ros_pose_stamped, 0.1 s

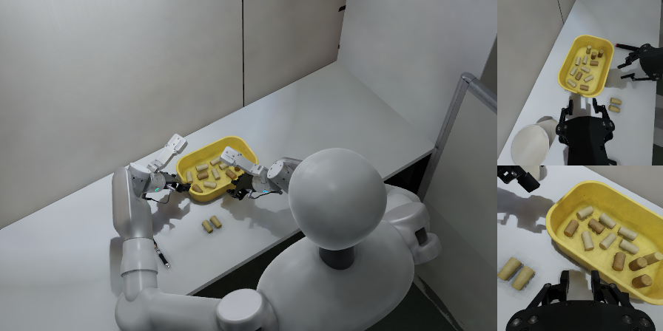R 494 -15 99, 62 29 -73, 56 -82 14, 26. L 577 122 125, 28 -58 -76, -90 -43 0, 48. Camera -460 494 1695, 51 -30 -81, -51 -86 0
right_pose: {position: {x: 0.4937, y: -0.0153, z: 0.0989}, orientation: {x: -0.881, y: -0.298, z: -0.365, w: 0.043}}
right_gripper: {position: 0.0258}
left_pose: {position: {x: 0.5774, y: 0.1221, z: 0.1246}, orientation: {x: 0.794, y: -0.502, z: 0.290, w: 0.183}}
left_gripper: {position: 0.0485}

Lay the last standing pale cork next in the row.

right_pose: {position: {x: 0.5313, y: -0.0429, z: 0.1048}, orientation: {x: -0.880, y: -0.367, z: -0.301, w: 0.024}}
right_gripper: {position: 0.0249}
left_pose: {position: {x: 0.5775, y: 0.1222, z: 0.1246}, orientation: {x: 0.794, y: -0.502, z: 0.290, w: 0.183}}
left_gripper: {position: 0.0477}
